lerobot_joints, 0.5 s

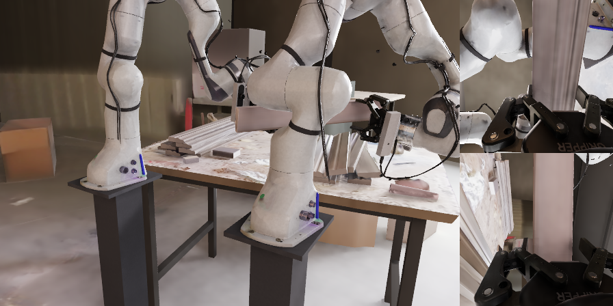R joints -5 31 -41 -132 74 56 -77, 410 -351 233, 27 96 12, -8 -11 99, 88. L joints -27 11 -14 -139 -89 101 58, 191 -190 235, -59 -80 -13, 7 11 -99, 75. Camera -807 -624 425, 82 51 -27, 53 -85 1
{"right_j1.pos": -5.5, "right_j2.pos": 30.7, "right_j3.pos": -40.5, "right_j4.pos": -131.8, "right_j5.pos": 74.0, "right_j6.pos": 56.2, "right_j7.pos": -77.5, "right_grip.pos": 99, "left_j1.pos": -27.1, "left_j2.pos": 10.8, "left_j3.pos": -14.0, "left_j4.pos": -139.3, "left_j5.pos": -89.0, "left_j6.pos": 101.3, "left_j7.pos": 58.3, "left_grip.pos": 84}

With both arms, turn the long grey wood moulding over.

{"right_j1.pos": -4.7, "right_j2.pos": 30.3, "right_j3.pos": -40.5, "right_j4.pos": -132.5, "right_j5.pos": 74.5, "right_j6.pos": 56.5, "right_j7.pos": -77.0, "right_grip.pos": 100, "left_j1.pos": -27.1, "left_j2.pos": 10.9, "left_j3.pos": -14.0, "left_j4.pos": -139.3, "left_j5.pos": -89.0, "left_j6.pos": 101.3, "left_j7.pos": 58.3, "left_grip.pos": 38}
